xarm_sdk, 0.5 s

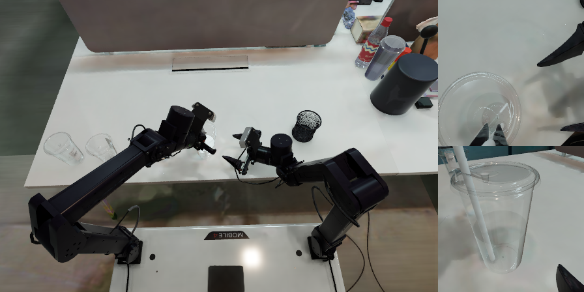R 321 -31 107, 41 89 -19, 91 -42 -3, 87. L 325 59 194, 58 -41 -70, -63 -77 -8, 7. Camera -101 2 866, 49 1 -87, -2 -100 -2
right.set_servo_cartesian([321.4, -30.7, 107.1, -172.3, -78.7, 57.4])
right.set_gripper_position(845)
left.set_servo_cartesian([325.5, 58.9, 194.3, -173.7, -45.0, -43.9])
left.set_gripper_position(66)

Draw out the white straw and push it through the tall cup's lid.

right.set_servo_cartesian([327.9, -8.3, 99.3, -173.2, -79.3, 59.1])
right.set_gripper_position(847)
left.set_servo_cartesian([325.8, 58.5, 195.3, -173.7, -45.2, -43.9])
left.set_gripper_position(422)
